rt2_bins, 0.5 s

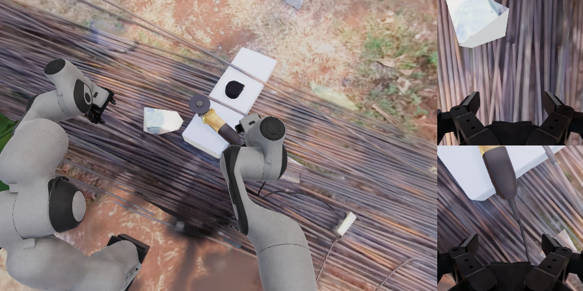R 611 4 337, 5 10 -99, 77 -63 -2, 85. L 519 613 285, 0 -10 -100, -100 -4 1, 85. Camera 334 6 1292, 24 11 -96, 42 -91 0

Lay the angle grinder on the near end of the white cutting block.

0 117 106 134 120 133 118 0 128 128 128 128 128 128 1
